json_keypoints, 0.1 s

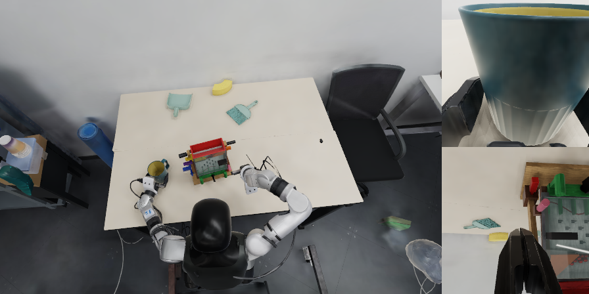R 329 -117 161, 59 17 -79, -28 96 0, 0. L 373 279 40, 96 -26 -13, -26 -97 0, 79. Camera -85 -32 1110, 48 0 -88, -3 -100 -2
{"right": {"points": [257.8, -137.5, 255.7, 331.9, -126.6, 161.4, 326.4, -107.4, 161.4]}, "left": {"points": [257.7, 310.1, 56.1, 359.7, 231.5, 40.1, 385.4, 326.8, 39.8]}}

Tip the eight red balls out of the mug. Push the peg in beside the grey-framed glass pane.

{"right": {"points": [257.9, -137.3, 255.8, 331.9, -126.5, 161.4, 326.4, -107.3, 161.4]}, "left": {"points": [257.3, 309.6, 55.9, 363.8, 249.3, 40.0, 379.6, 305.2, 39.9]}}
